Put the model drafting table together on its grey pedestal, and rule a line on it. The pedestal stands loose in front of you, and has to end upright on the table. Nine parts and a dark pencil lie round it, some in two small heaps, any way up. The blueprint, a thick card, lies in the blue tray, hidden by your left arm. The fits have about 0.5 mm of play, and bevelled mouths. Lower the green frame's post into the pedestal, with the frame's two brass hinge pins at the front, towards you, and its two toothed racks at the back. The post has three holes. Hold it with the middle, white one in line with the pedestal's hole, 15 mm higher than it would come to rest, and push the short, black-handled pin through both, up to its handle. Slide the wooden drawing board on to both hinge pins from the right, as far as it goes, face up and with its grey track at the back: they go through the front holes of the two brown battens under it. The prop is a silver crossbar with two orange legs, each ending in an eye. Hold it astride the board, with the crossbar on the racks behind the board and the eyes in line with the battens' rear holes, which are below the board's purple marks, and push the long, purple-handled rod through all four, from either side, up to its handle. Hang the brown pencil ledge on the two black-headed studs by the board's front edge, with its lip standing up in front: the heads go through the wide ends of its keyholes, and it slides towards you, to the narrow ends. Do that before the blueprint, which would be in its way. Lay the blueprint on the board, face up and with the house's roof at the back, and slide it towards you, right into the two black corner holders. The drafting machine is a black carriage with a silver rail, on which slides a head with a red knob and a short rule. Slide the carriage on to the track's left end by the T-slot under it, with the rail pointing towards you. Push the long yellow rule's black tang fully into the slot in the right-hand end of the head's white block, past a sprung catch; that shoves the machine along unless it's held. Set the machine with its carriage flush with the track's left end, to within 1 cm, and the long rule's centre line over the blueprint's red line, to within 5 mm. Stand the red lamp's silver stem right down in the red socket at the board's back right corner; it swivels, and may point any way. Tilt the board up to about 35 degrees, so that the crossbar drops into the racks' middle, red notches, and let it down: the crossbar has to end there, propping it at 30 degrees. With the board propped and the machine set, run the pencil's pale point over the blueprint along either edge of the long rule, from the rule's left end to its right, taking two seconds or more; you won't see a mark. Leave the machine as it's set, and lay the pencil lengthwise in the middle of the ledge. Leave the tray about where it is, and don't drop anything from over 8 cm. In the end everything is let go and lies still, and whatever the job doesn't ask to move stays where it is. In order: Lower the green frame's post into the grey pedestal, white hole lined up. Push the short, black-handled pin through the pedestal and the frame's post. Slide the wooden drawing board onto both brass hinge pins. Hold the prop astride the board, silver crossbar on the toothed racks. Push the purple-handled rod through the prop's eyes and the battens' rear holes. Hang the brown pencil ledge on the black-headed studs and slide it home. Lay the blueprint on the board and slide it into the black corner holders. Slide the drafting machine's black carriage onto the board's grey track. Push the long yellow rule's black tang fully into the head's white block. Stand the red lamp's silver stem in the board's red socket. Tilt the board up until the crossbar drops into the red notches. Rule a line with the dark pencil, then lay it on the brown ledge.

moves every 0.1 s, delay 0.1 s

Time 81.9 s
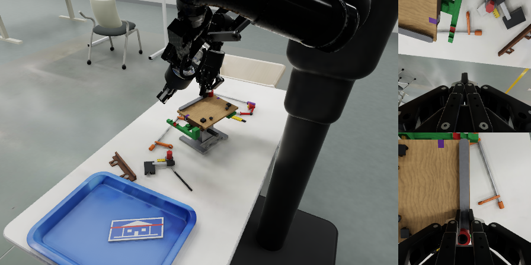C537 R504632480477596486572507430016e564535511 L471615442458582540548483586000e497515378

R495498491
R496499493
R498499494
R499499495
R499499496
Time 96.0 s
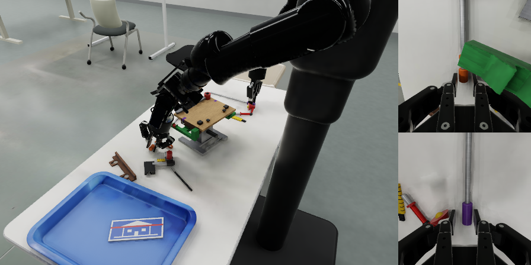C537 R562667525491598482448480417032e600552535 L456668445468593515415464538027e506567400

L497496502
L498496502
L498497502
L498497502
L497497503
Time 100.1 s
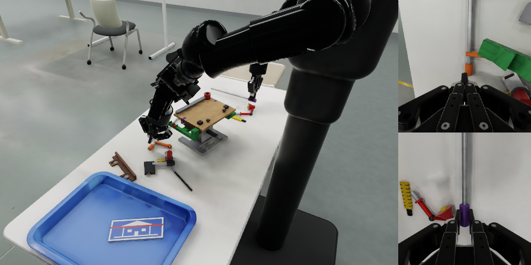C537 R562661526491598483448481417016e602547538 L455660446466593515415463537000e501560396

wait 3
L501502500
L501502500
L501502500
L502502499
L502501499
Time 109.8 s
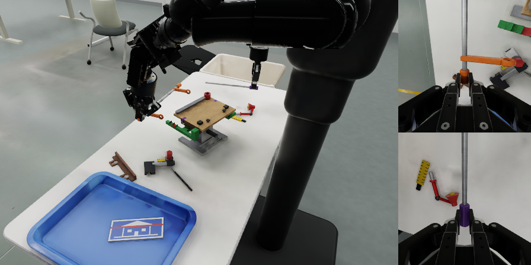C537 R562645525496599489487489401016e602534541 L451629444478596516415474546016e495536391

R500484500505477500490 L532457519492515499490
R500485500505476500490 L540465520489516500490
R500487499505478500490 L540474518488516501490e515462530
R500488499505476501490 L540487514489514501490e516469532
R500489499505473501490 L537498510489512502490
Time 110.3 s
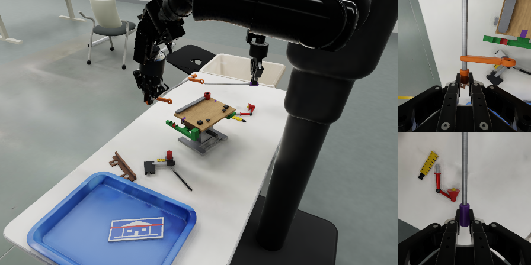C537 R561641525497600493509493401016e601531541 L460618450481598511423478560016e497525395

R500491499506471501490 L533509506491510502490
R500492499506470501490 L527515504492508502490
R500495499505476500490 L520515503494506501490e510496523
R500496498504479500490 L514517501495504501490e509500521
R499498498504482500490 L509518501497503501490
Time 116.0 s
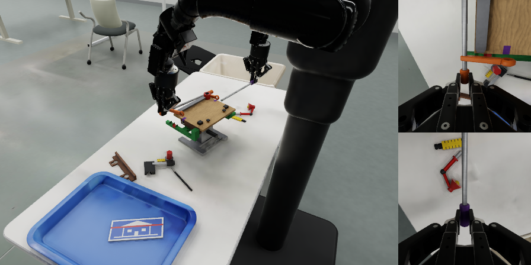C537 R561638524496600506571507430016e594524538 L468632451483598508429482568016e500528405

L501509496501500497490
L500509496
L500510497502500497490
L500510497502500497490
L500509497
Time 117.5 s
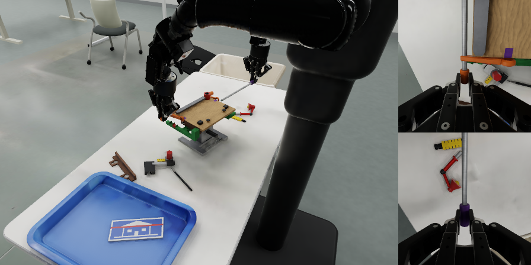C537 R560638524496600506572507430016e594524538 L468638450487599512428483568016e499533404

L503507501
L503509501
L503508500
L503509500
L503510500
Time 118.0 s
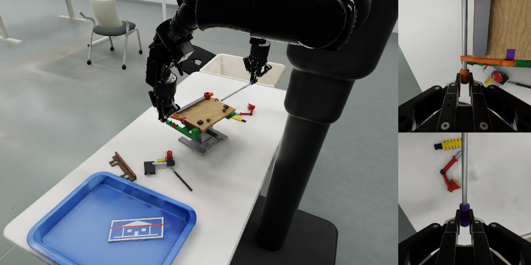C537 R560638524496600506572507430016e594524538 L468639451487599512428483568016e499534405

L502509500
L501509499
L500509498501500499490
L501508498
L501506498
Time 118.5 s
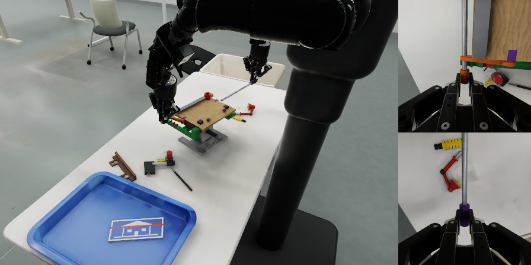C537 R560638524496600506572507430016e594524538 L469641451488599512428483567016e499536405

L501505498
L501504498
L500503498
L500502499
hold
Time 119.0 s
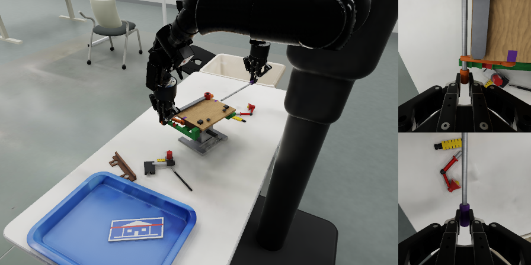C537 R560638524496600506572507430016e594524538 L469642450489599513428483567016e499536404

hold
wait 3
R498500498 L501499500
R496500496499499500490 L501499499500501499490
R495500494
R494500494
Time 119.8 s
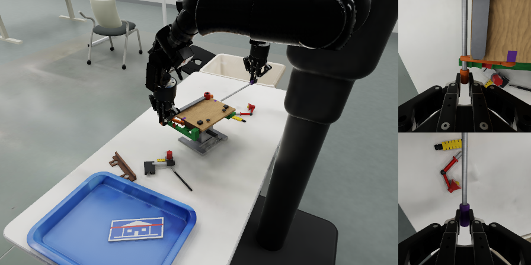C537 R560638523496600505572507431016e593525538 L469642450489599513428483568016e499537404

R493500494499499501490
R493499494
R493499494
R493500494
R494500496
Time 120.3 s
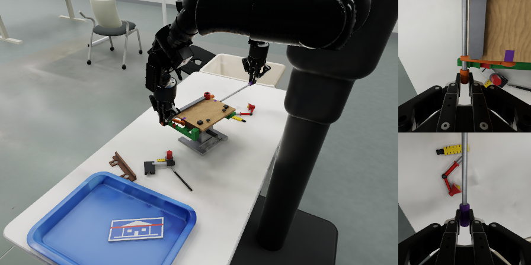C537 R558638522496600505572506431016e592525538 L469642450490599513428484568016e499537404

R496500498
R497500499
hold
hold
hold
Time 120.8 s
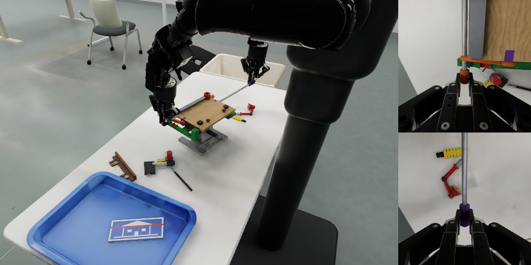C537 R557638521495600505572507431016e592525537 L469642450490599513428484568016e499537404

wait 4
R501500500499499500490
R500500499
R499500498
R498500498
R497500498
R497500497
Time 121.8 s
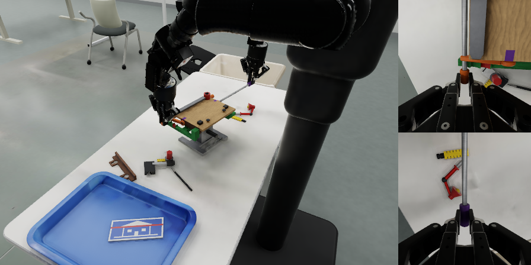C537 R557638521495600504573506432016e591525537 L469642450490599513428484568016e499537404

R496500496
R496500495
R495499495
R495499495
R495499495
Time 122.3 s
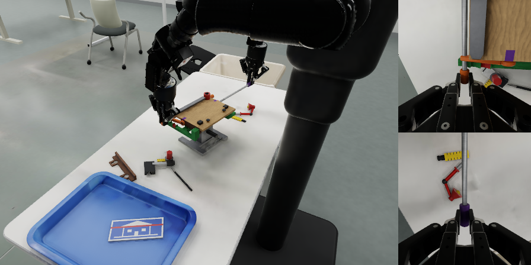C537 R556638520495600504573506432016e590525537 L469642450490599513428484568016e499537404

R495499495
R494499494498500501490
R493499493497500502490
R494500494498501501490
R494500494
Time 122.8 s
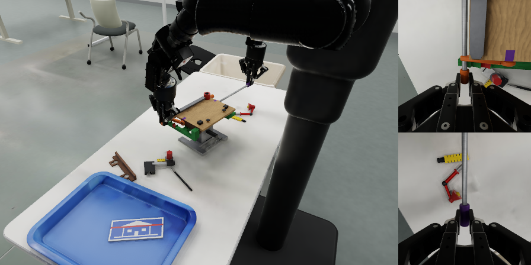C537 R555638518495600503573506432016e590526536 L469642450490599513428484568016e499537404

R495500494500501500490
R495500494
R494500493501499499490
R494500493500498500490
R496500494
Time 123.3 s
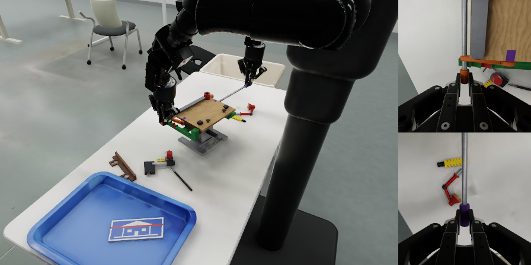C537 R553638517495600503573506432016e589526536 L469642450489599513428483568015e499537404

R496500494
R497500495
R498500495
R498500496
R499500496
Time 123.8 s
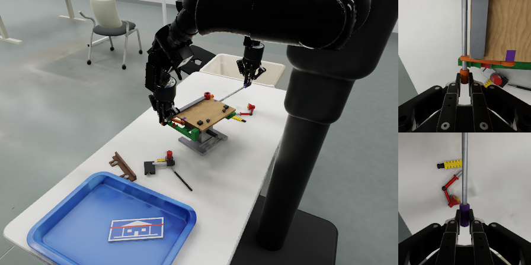C537 R552638517495600503573506432016e588526535 L469642450490599513428484568016e499537404

R499500497
R500499497
R500499497
R500499498
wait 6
L500500500500500500516
L500500500500500500516
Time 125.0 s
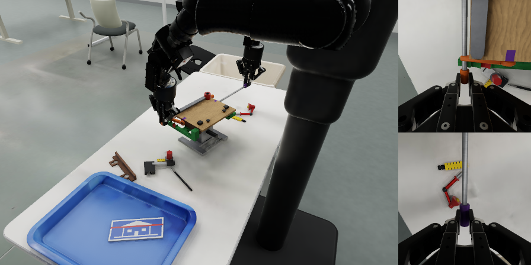C537 R552638516495600503574506433016e587526535 L469642450490599513428484568018e499537404

L500500500500500500512
hold
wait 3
R495501495 L501490499
R490502489500501501490 L502480498
R486502484 L503471496
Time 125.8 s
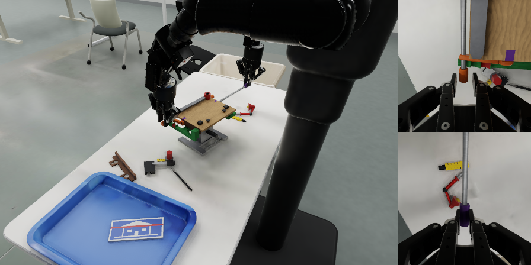C537 R552638515495600503574506433016e587527535 L469641450490599512429484568030e499535404

R482503481500502501490 L504464496
R479503478 L504470498
R475502476 L503478499
R473501474 L503485500
R471501472 L502491500
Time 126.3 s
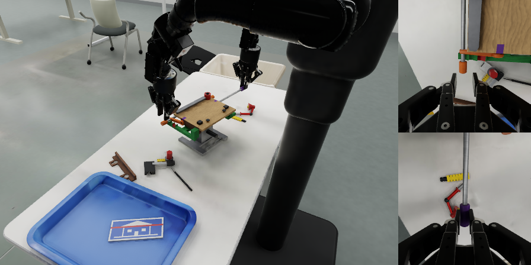C537 R545638508494600502573505432016e581529531 L470634449489599512429484568030e498529402

R470500472 L501494500
R469500471e470503474 L501496501
R469500470e469502472 L501497501
R468500470
R475499478
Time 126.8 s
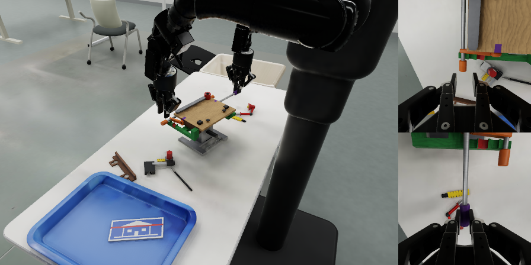C537 R538639500494600501573505432016e575531526 L470632449489599513428484568030e498527401

R476499479
R478499481
R479499482e481498477 Le502499506
R482499486e484497480 Le503498506
R484499488
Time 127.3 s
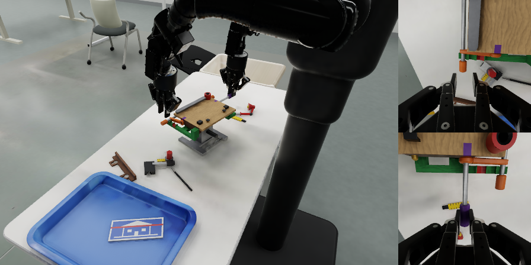C537 R532639494494600502573505432016e569531520 L470632449490599513428484568030e499527401

R486499489
R487499491
R488499492
R490499493
R491499494
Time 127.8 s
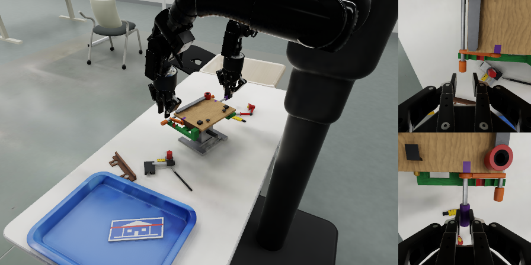C537 R529639491494600502573505432016e566531516 L470632449490599513428484568030e499526403

R491499494
R491499494
R492499496
R494499497
R495499499
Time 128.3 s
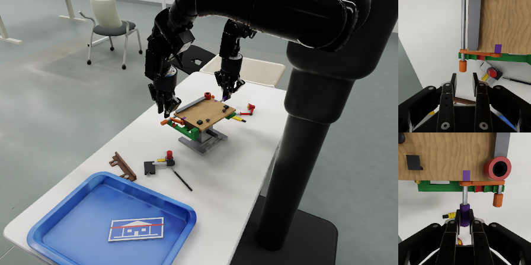C537 R527639489494600502573506432016e565532514 L470632449489599513429484568030e499526403

R496499499
R497499500
R497499500
R498499501e498496497
R498499501
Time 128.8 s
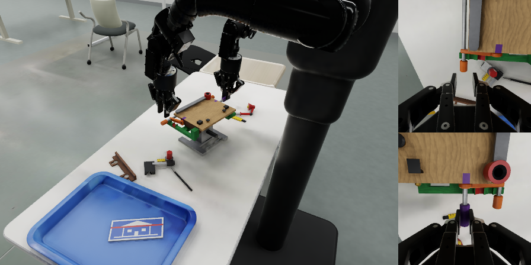C537 R527639488494600502573506432016e565532514 L470632449489599513428483568030e499526403

R499499502
R499500502
R499500502
hold
hold
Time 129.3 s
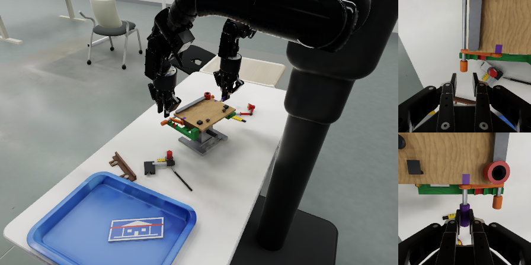C537 R527638489494600502573506431016e564531513 L470632449489599513428484568030e499526403

hold
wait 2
R499500499
R498500497
R497500496
R496500494
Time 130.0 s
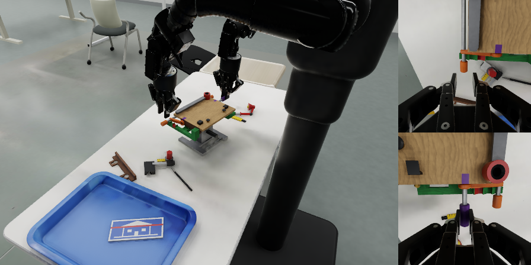C537 R526638489494600503572506431016e564531513 L470632449490599513428484568030e499526403

R495500493
R495500492
R495500492
R495500492
R495500492
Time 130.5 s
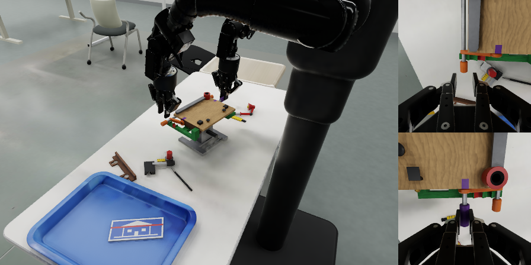C537 R525638488494600503573507432016e563531511 L470632449490599513428484568030e499526403

R494500491
R493500490
R494500491
R494500491
R494500491
